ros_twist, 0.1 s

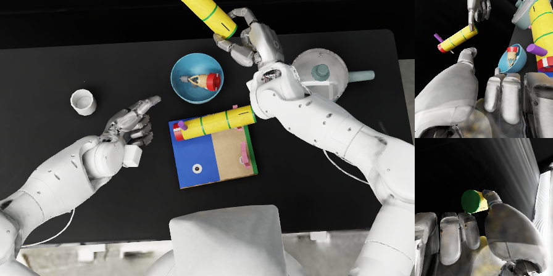R 661 -73 274, 57 71 -41, -78 62 -1, 46, tips -60 -64 200, -57 -122 200, -30 -76 98, -10 -80 92, 9 -86 81. L 529 109 175, 38 -92 10, 32 3 -95, 69, tips -55 57 197, -54 138 197, -25 80 96, -5 82 91, 13 87 82. Camera 124 27 1283, 26 -3 -96, -11 -99 0

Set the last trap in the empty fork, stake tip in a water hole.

right_twist: {linear: {x: 0.000, y: 0.000, z: 0.000}, angular: {x: 0.00, y: 0.00, z: 0.00}}
right_gripper: {position: 0.037}
right_thumb: {thumb_x: 0.000, thumb_y: 0.000, thumb_z: 0.000}
right_index: {index_x: 0.000, index_y: 0.000, index_z: 0.000}
right_middle: {middle_x: 0.000, middle_y: 0.000, middle_z: 0.000}
right_ring: {ring_x: 0.000, ring_y: 0.000, ring_z: 0.000}
right_little: {little_x: 0.000, little_y: 0.000, little_z: 0.000}
left_twist: {linear: {x: -0.262, y: 0.094, z: -0.072}, angular: {x: -0.33, y: 0.55, z: -0.12}}
left_gripper: {position: 0.072}
left_thumb: {thumb_x: 0.000, thumb_y: 0.000, thumb_z: 0.000}
left_index: {index_x: 0.000, index_y: 0.000, index_z: 0.000}
left_middle: {middle_x: 0.000, middle_y: 0.000, middle_z: 0.000}
left_ring: {ring_x: 0.000, ring_y: 0.000, ring_z: 0.000}
left_little: {little_x: 0.000, little_y: 0.000, little_z: 0.000}
